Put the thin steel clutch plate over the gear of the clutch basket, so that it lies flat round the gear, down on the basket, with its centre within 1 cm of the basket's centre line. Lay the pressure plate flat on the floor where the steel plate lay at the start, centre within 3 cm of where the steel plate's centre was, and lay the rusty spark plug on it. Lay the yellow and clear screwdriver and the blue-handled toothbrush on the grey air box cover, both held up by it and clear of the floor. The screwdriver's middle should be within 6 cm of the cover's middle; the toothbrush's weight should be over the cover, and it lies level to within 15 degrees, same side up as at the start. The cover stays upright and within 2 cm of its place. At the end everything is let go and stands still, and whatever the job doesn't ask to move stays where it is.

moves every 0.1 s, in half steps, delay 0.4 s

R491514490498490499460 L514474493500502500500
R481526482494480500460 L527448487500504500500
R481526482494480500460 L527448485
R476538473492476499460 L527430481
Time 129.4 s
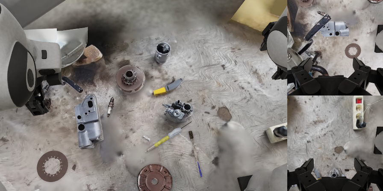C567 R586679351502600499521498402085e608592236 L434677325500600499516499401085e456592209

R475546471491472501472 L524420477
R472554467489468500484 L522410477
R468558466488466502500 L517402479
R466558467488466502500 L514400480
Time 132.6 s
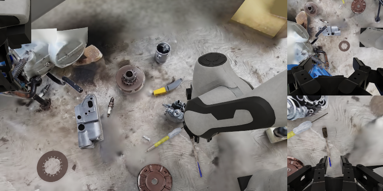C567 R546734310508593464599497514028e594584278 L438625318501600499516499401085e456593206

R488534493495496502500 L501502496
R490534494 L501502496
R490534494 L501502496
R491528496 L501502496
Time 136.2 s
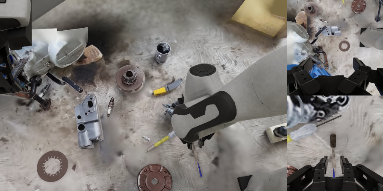C567 R543748308507592461598501519028e580589289 L438626318500600500516500401085e456594205

R497512501
R499510502
R500506500
hold
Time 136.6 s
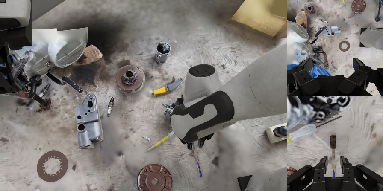C567 R543748308507592461598501519028e579589290 L438626318500600500516500401085e456594205

hold
hold
R500496500
hold
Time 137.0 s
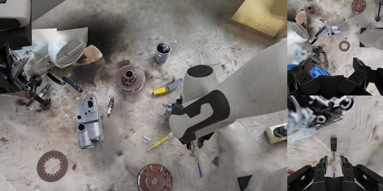C567 R542750308508591460598500519028e577590292 L438626318500600500516500401085e456594205

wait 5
R500496500500500500472
R500496500500500500472
R500496500500500500472
R503498499500500500486
R503498499500500500490
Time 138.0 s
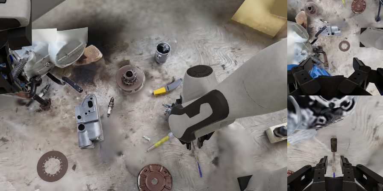C567 R542750308508591460598500519028e577590292 L438626318500600500516500401085e456594205

R503498499500500500490
R503498499500500500490
R504498500
R504498500
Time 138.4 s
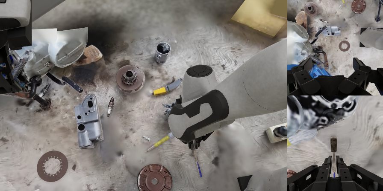C567 R542750308508592461598500519010e577590291 L438626318500600500516500401085e456594205

R504498500
R505498498
R503478499
R501458498502498501490
R487444499502486505490
R478438502506474511490
R471448503507464514490
R470462501508462512490
R475476499507464509490
R486488497505472504490
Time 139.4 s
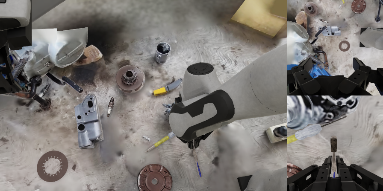C567 R540744308506592461597504523010e581588288 L438626318500600500516500401085e456594205

R489494500506476502490
R490496503506478500490
R487496506506476502490
R483494506506476502490
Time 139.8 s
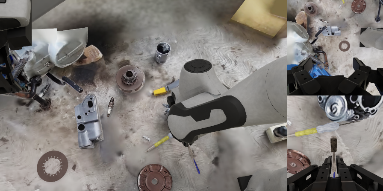C567 R535739308504593465592511537010e585586283 L438626318500600500516500401085e456594205

R479494509507476503490
R479494509507480503490
R483498510506484500490
R487500510504488500490
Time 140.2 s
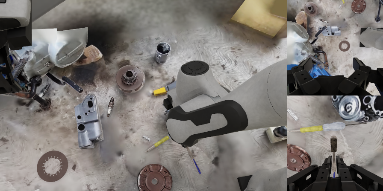C567 R533738307505594466588512546010e586586282 L438626318500600500516500401085e456594205

R491502512505492498490
R494502510505494498490
R494502510505494498490
R494502510505494498490
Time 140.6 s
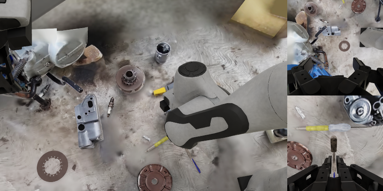C567 R532737307505594467585514551010e586586281 L438626318500600500516500401085e456594205

R493502508
R493504506
R497504503
R497506501
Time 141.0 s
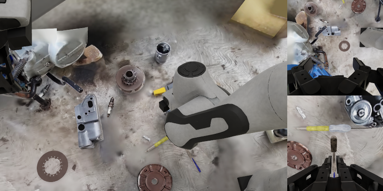C567 R532737308505595468584513553010e586586281 L438626318500600500516500401085e456594205

R500506500
R500506500
R500506500
R500506500
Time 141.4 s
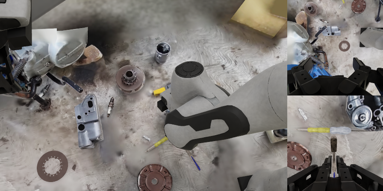C567 R531736308506595470583512554010e586586281 L438626318500600500516500401085e456594205

R500506500
hold
hold
hold
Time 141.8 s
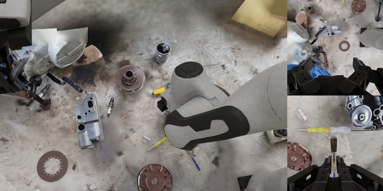C567 R531737308506595470583512554010e586586281 L438626318500600500516500401085e456594205

hold
R484492502502484505490
R469486503504470510490
R455482504507456516490
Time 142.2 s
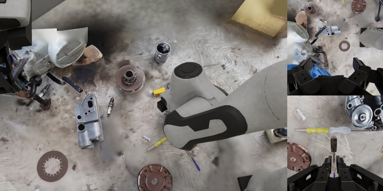C567 R531738308507595470584511554010e585586282 L438626318500600500516500401085e456594205

R449480503509450516490
R449480503509448516490
R450482506509446516490
R450484506507444516490
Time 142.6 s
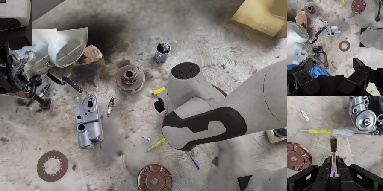C567 R527736309506596472577513562010e585586282 L438626318500600500516500401085e456594205

R451484509507444514490
R450486512508444512490
R449488514510446513490
R449490514508446512490
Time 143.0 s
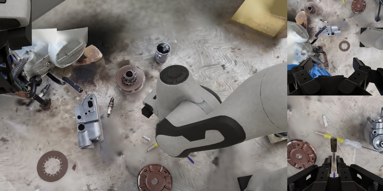C567 R519733309505598479558514580010e584586281 L438626318500600500516500401085e456594205

R451492515509444510490
R450492517509444510490
R450492519510444508490
R450492519510444508490
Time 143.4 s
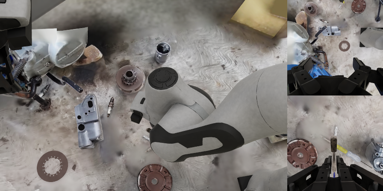C567 R512731311504599486534512593010e582587281 L438626318500600500516500401085e456594205

R450494519510444506490
R450496519510444506490
R450498517510444506490
R450500517511444504490
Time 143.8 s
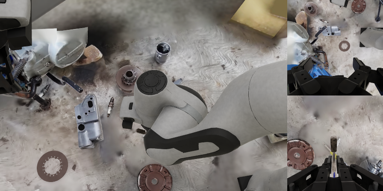C567 R504730313503600492507507599010e580587282 L438626318500600500516500401085e456594205

R450500517512444503490
R451500515512446503490
R449502514510446502490
R449502514511444500490
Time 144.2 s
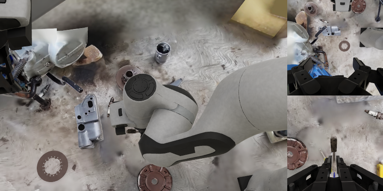C567 R497729315501600499480501598010e577589283 L438626318500600500516500401085e456594205

R451502515512444498490
R450502517513444499490
R449500514514444497490
R449498514512446496490
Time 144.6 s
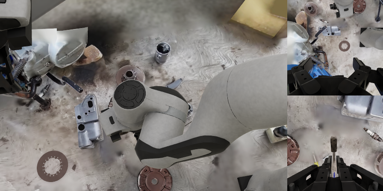C567 R490729317500600506455494589010e573590285 L438626318500600500516500401085e456594205

R449496514513446494490
R450494517513446494490
R452494517516446493490
R452494517516446491490
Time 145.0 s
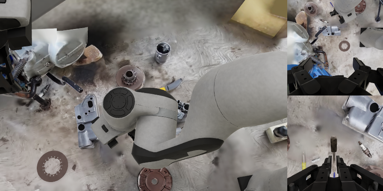C567 R483730318498599513432489573010e569592287 L438626318500600500516500401085e456594205

R452492517515446489490
R451490519516446487490
R452488522517448485490
R452488522519448486490
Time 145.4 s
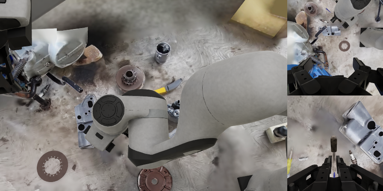C567 R475730320496598520416485552010e565595288 L438626318500600500516500401085e456594205

R453488520519448484490
R453490520517450483490
R455490521518450481490
R460492520517456483490
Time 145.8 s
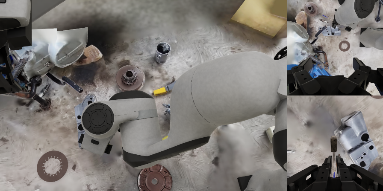C567 R468729321494596527405486526010e561597290 L438626318500600500516500401085e456594205

R462492519515460484490
R471498519514468486490
R475500518512474487490
R482506519509480488490
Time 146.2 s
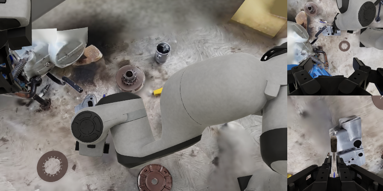C567 R461729323493594534400492501010e557600290 L438626318500600500516500401085e456594205

R487508516508484490490
R491508518507488492490
R495506517505492493490
R498506516504494495490
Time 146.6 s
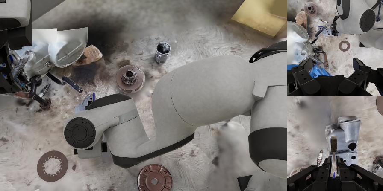C567 R457731324492592537401497487010e554602291 L438626318500600500516500401085e456594205

R498500516503496497490
R500500517
R500500517
R500500517
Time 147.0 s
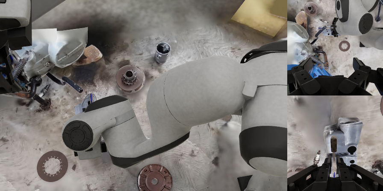C567 R456734324492592538401499484010e552604292 L438626318500600500516500401085e456594205

R499498514
R499498514
R499498513
R499498513
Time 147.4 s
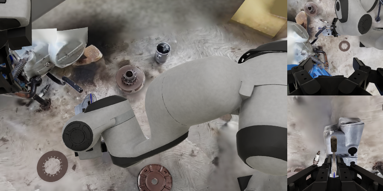C567 R456735324493592538402499483010e551605293 L438626318500600500516500401085e456594205

R499498513
R499498513
R501498509
R500496504
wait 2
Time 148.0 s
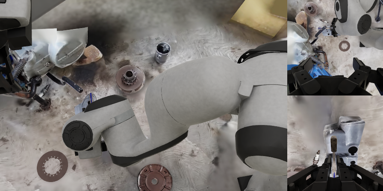C567 R456735326493592539401499483010e551605293 L438626318500600500516500401085e456594205

hold
hold
hold
hold
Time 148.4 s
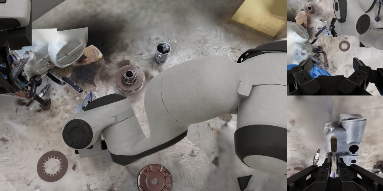C567 R456735326493592539402500482010e551605293 L438626318500600500516500401085e456594205

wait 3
R502498501501500498514
R502498501501500498509
R502498501500500500509
hold
hold
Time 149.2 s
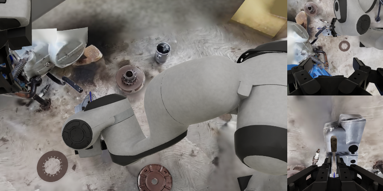C567 R456735326493592539402500482010e551605293 L438626318500600500516500401085e456594205

hold
hold
hold
hold
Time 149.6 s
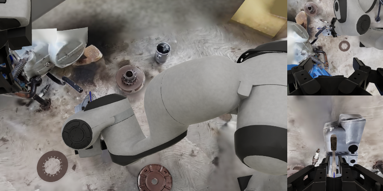C567 R456735326493592539402500482019e551605292 L438626318500600500516500401085e456594205

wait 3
R507478494500502500500
R512456487500504500500
R530450484498514499510
R549454479494522500510
R578470477490534503510
R598484477488544504500
R612498478488552504500
R617504478488556502500
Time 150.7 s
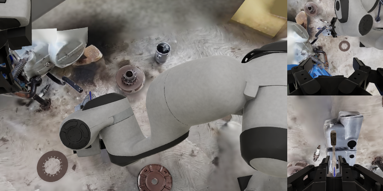C567 R457729326494591541401500485029e554602291 L438626318500600500516500401085e456594205

R615510475488556502500
R614514472491556501500
R583510475493540501500
R581514474493542501500
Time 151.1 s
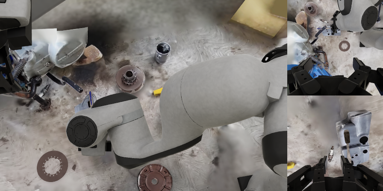C567 R469728325502593538400499507030e560598289 L438626318500600500516500401085e456594205

R586516474495546502500
R569512478496538500500
R577514479496540500500
R584514478496544500500
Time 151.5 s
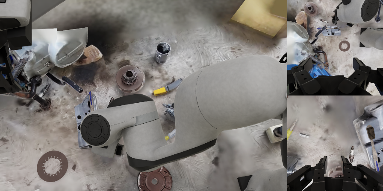C567 R482730323510593535404500528030e564595287 L438626318500600500516500401085e456594205

R569510483497538501500
R578512482498540499500
R585512480500546500500
R569508483500538500500
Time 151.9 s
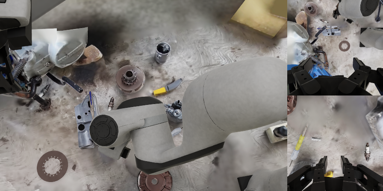C567 R492732321516593532411501545030e567593286 L438626318500600500516500401085e456594205

R576510481500540500500
R579510480500542500500
R565508483500536500500
R565510483502534501500
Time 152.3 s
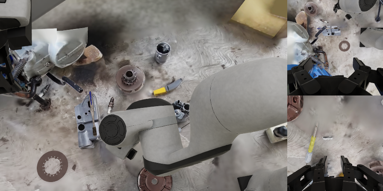C567 R503735320523593529420501560030e569592286 L438626318500600500516500401085e456594205

R558510484502532501500
R549508485502528501500
R542512487500524500500
R533514487500522500500
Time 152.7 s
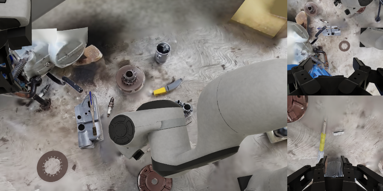C567 R512736318529592526430501572030e571591285 L438626318500600500516500401085e456594205

R529516488500520500500
R524518488499518502500
R517520490497514501500
R513524490497510501500
